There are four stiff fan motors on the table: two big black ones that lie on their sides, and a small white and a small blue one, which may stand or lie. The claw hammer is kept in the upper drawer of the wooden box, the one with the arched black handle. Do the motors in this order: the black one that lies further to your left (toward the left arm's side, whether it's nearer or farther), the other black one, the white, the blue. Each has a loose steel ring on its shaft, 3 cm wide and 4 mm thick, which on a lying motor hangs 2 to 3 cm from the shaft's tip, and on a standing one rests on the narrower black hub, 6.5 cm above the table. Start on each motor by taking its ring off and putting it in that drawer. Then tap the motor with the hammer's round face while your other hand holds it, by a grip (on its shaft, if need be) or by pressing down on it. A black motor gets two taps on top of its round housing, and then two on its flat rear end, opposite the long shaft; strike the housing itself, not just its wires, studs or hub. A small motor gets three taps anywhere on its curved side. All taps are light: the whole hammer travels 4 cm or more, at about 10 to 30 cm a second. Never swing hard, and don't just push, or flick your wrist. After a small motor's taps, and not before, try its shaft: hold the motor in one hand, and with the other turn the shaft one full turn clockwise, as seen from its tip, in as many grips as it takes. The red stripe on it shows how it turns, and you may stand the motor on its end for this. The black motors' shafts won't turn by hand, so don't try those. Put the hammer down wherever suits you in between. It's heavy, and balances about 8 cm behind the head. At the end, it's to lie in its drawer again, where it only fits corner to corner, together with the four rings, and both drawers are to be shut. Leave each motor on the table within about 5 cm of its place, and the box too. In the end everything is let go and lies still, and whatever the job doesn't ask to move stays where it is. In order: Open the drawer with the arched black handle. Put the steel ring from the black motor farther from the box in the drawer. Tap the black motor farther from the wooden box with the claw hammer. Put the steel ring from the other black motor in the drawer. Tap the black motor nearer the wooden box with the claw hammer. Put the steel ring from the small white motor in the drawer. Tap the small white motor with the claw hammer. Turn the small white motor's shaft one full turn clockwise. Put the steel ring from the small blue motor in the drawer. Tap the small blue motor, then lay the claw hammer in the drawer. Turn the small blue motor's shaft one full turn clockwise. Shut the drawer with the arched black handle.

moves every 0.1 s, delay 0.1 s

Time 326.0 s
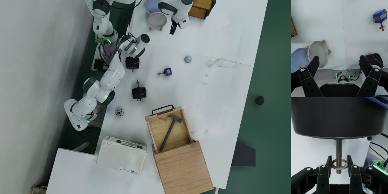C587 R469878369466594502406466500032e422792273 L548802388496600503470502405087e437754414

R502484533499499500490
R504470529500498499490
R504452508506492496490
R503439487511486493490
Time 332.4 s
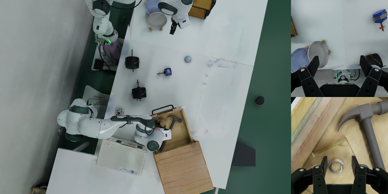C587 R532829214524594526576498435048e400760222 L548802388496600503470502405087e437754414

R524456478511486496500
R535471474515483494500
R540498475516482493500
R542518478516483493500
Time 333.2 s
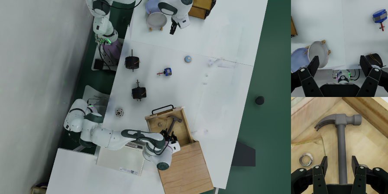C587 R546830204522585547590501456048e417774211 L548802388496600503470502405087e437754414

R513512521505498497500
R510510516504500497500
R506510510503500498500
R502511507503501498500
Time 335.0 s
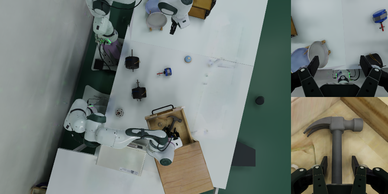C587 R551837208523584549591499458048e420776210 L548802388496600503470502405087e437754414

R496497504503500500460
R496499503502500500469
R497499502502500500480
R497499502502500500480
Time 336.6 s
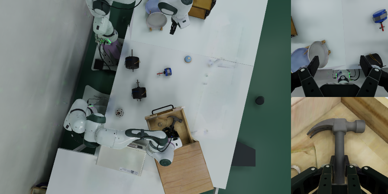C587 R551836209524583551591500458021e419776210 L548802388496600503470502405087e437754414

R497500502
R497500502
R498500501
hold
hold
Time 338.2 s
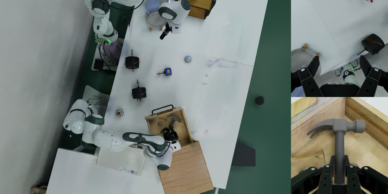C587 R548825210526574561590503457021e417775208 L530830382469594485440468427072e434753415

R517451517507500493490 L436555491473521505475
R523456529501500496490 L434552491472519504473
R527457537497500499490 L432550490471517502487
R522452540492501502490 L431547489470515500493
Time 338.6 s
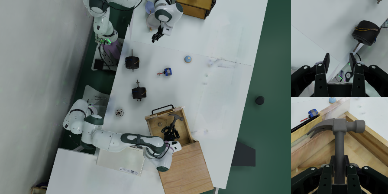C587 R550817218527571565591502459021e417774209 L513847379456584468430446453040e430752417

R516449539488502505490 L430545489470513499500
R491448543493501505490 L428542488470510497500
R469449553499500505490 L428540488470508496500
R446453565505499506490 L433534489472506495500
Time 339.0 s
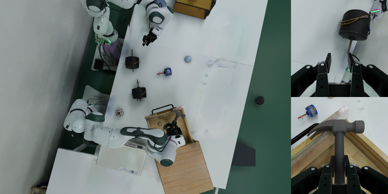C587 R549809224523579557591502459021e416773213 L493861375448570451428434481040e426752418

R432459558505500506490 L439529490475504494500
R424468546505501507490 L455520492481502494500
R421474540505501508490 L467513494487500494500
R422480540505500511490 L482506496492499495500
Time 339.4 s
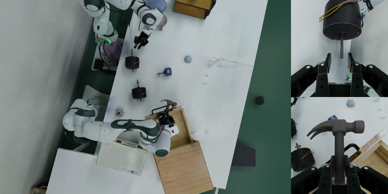C587 R530802242513577562593512465021e404763220 L477869372447559439426433499040e422751419

R424483543505499512490 L491501497496498496500
R429486548505498516490 L497499498498498496500
R433488551505496518490 L499498499498498497500
R439492554504494522490 L499498499499498497500
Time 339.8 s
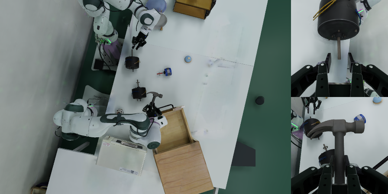C587 R506803257495575566591530472021e392757226 L475869372448558438425434501040e421751419

R444494556503492525490 L499499499499498497500
R451499559501490529490 L499499499499499497500
R457502562500488532490
R465507564499486534490
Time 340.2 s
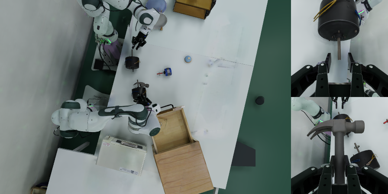C587 R485807275465569564581556484021e392757229 L475869372450559437424436501040e419751420

R471512563498484536490
R480516562497482536490
R486520561496481537490
R493526560495480535490
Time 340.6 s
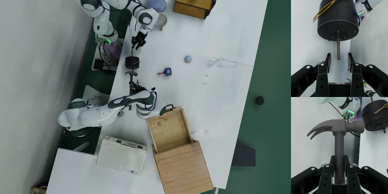C587 R470815296431550553557582496021e406764231 L475869372450559436423436501040e418751420

R498531559494479534490
R505533553494480530490
R510532547494481526490
R515524533495486519490
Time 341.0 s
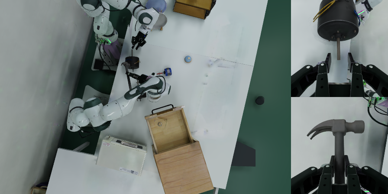C587 R463827315409524534527596502021e426781236 L475869372450559436423436501040e418751420

R518515521495490513490
R520503508496494506490
R519494499496497501490
R517489496497499499490
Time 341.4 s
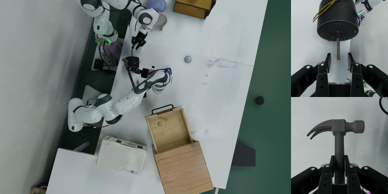C587 R464834321404512526513599503021e437796243 L475869371450559436423436501040e418751420

R514488496497499498490
R511489497496499498490
R510491498496499498490
R509494500497500498490
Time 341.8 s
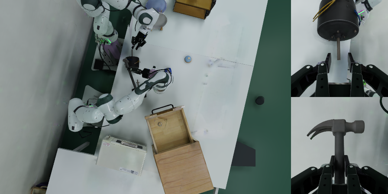C587 R465832320404513525513599501021e438798243 L475869372450559436423436501040e418751420

R509495501
R508495501
R506495500
R504496500
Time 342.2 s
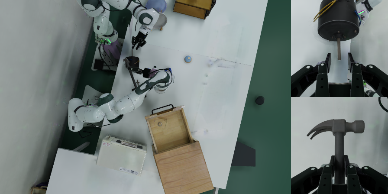C587 R467832320404514525514599499021e439800244 L475869371450559436423436501040e418751420

R502498500
hold
hold
hold
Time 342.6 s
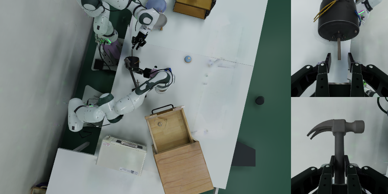C587 R468831320404515525515599499021e439800244 L475869371450559436423436501040e419751420

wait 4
L497501499500499501500
L496502498500498501500
L491506494500497501500
L487511491500496500500
L483516486501497500500
L481519483
L483517484
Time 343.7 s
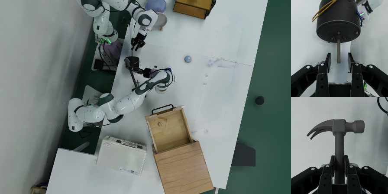C587 R468831320404515525515599499021e439800244 L472872368451558435424435499040e419751419

L485515486
L489512490
L492510493
L495507497
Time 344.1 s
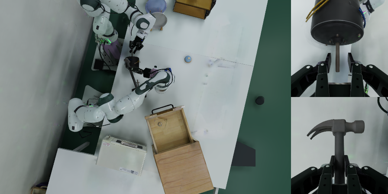C587 R468831320404515525515599499021e439800244 L469875364451558435424435499040e419751419

L496505498
L497504499
L497504499
L497504499
L497504499
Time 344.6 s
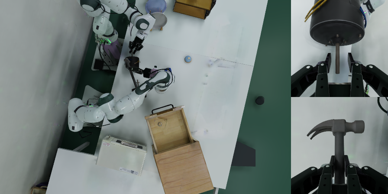C587 R468831320404515525515599499021e439800244 L469876364451558435424435499040e419751419

L497503500500499499460
L498502500500499499460
L499500501500499499461
L500499501500499499476
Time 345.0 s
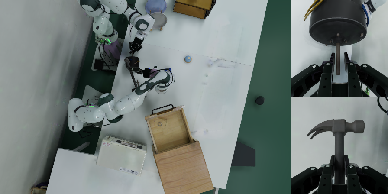C587 R468831320404515525515599499021e439800244 L468877364452559435424436498009e418751418

L500497501500500500490
L499497501500500500491
L499497501500500500491
L499497501
L499497501
L500497501
L500497501
L500497501
L500497501
L500497501
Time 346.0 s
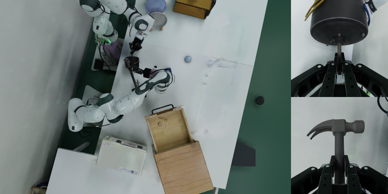C587 R468831320404515525515599500021e440801244 L468877364452559435423436498009e418751418

L500497501
L500497501
L500497501
L500497501
L500497501
L500497501
L500497501
R505519502500498500490 L500497501
R509538505500496500490 L500497501
R511552505500497500490 L500497501
R513559506 L500497501
R513559505 L500497501
R514555503 L500497501
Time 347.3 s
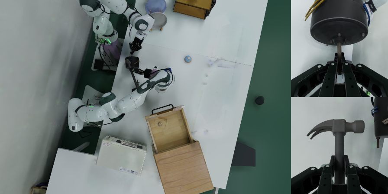C587 R469845320404514524515599499021e442807246 L468877364452559435423436498009e418751418

R508513502 L500497501
R502477503 L500497501
R497451504497499497490 L500497501
R492428504497499497490 L500497501
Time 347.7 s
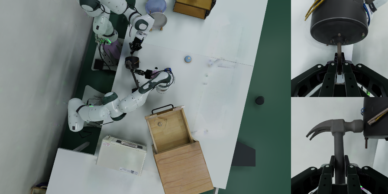C587 R470845321404514523515599502021e442810247 L468877364452559435423436498009e418751418

R496462502497499499490 L500497501
R501507498497499500490 L500497501
R505540497497500503490 L500497501
R507559498498500504490 L500497501
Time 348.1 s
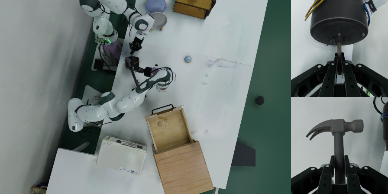C587 R470837321404518523519598501021e441807247 L468877364452559435423436498009e418751418

R508562500499500504490 L500497501
R508558502 L500497501
R503515502 L500497501
R500480505 L500497501
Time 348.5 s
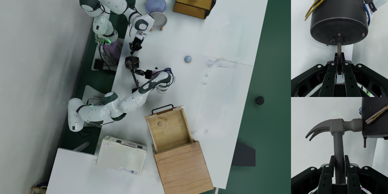C587 R470849320403512523513599503022e443812247 L468877364452559435423436498009e418751418

R496455505497500497490 L500497501
R491432505497499498490 L500497501
R491442504496499493490 L500497501
R492463502494499488490 L500497501
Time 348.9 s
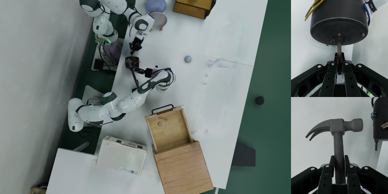C587 R470836322404517523518598503021e441807247 L468877364452559435423436498009e418751418

R494488502492499479490 L500497501
R496505505490499470490 L500497501
R497513505491497463490 L500497501
R496513504491495459490 L500497501
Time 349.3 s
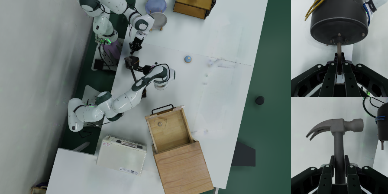C587 R470833324412542522542591497021e434793247 L468877364452559435423436498009e418751418

R499511496491492458490 L500497501
R503510488492489458490 L500497501
R509511478493485459490 L500497501
R515512471493482460490 L500497501
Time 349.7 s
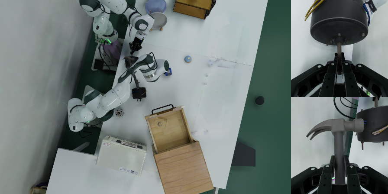C587 R471835325435575511576565497021e421777248 L468877364452559435423436498009e418751418

R518512468493480461490 L500497501
R519510467493479461490 L500497501
R518507469493476462490 L500497501
R516504470493474463490 L500497501
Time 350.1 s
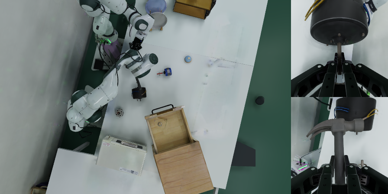C587 R477839318467594497594533511021e406765247 L468877364452559435423436498009e418751418

R513500472492471466490 L500497501
R510497475491469467490 L500497501
R509494478490467468490 L500497501
R509492480490466469490 L500497501
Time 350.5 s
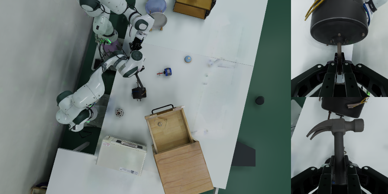C587 R480841312501599487593504536021e388757245 L468877364452559435423436498009e418751418

R507491482489465470490 L500497501
R506491483489464471490 L500497501
R499496486488463473490 L500497501
R492501488487462475490 L500497501
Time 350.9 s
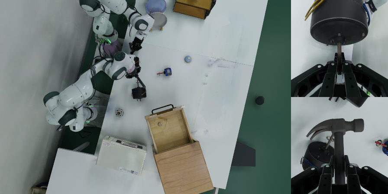C587 R482842307532593483575486565021e371754243 L468877364452559435423436498009e418751418

R483509491486461477490 L500497501
R476514494485460479490 L500497501
R471517496484459481490 L500497501
R469517498484459482490 L500497501
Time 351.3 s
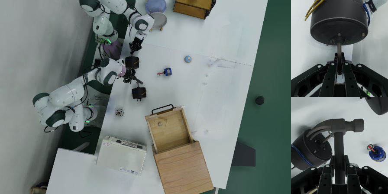C587 R476851303554583487543486589021e357754242 L468877364452559435423436498009e418751418

R472514501485462483490 L500497501
R474511503486465485490 L500497501
R482503505490472487490 L500497501
R490497506493479490490 L500497501
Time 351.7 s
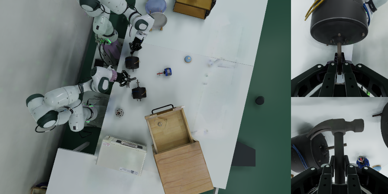C587 R466860301566575497509496600021e346756241 L468877364452559435423436498009e418751418

R499489509496487492490 L500497501
R503485512498491494490 L500497501
R506483515499494495490 L500497501
R507483516500495496490 L500497501
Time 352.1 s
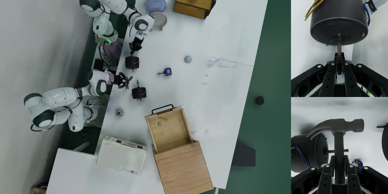C587 R464861299569573499502500600021e342757242 L468877364452559435423436498009e418751418

R507484515500495496490 L500497501
R507485515500495496490 L500497501
R507486514500496496490 L500497501
R506489511501497498490 L500497501
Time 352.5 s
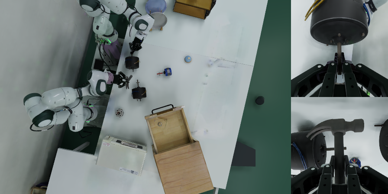C587 R465859301571571501498500600021e341757242 L468877364452559435423436498009e418751418

R504494507 L500497501
R502498503 L500497501
L500497501
R500502499 L500497501
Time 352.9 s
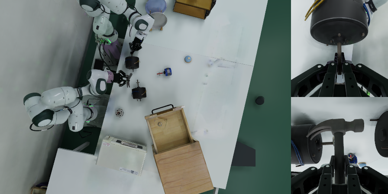C587 R466857303572570503497500600021e341757243 L468877364452559435423436498009e418751418

R500502499 L500497501
R499504519501500500490 L500497501
R497505540503500499490 L500497501
R497505552503501499490 L500497501
R498504556503502499490 L500497501
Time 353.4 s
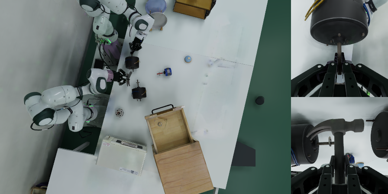C587 R465857310572569505495499600021e344757245 L468877364452559435423436498009e418751418

R500502553502503500490 L500497501
R501501551502503500490 L500497501
R503502510502504501490 L500497501
R500502478504502502490 L500497500
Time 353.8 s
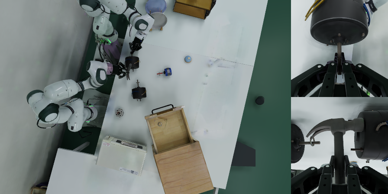C587 R466858320573568502496501600021e348756248 L468877364453559435423436497009e418751418

R499501450505502501490 L499497499
R497501426 L499497499
R493499465 L499497499
R488497513 L499497499
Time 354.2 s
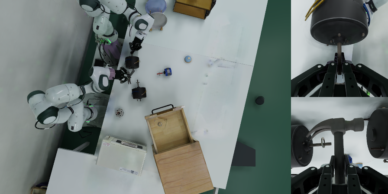C587 R469859305571570504498497600021e348756246 L468877364453559435423436497009e418751418

R486495548 L499497499
R488496559 L500497499
R493498557 L500497499
R497501552501503501490 L500498499
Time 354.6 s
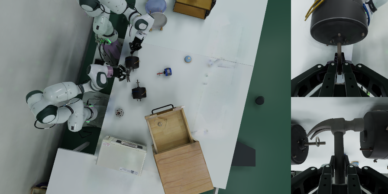C587 R465857319573568505494499600021e347756247 L468877364453559435423436498009e417751418

R501503510501503502490
R500503480504502503490 L500498498
R498502454505501502490 L500499498
R496501431503501501490 L501499498
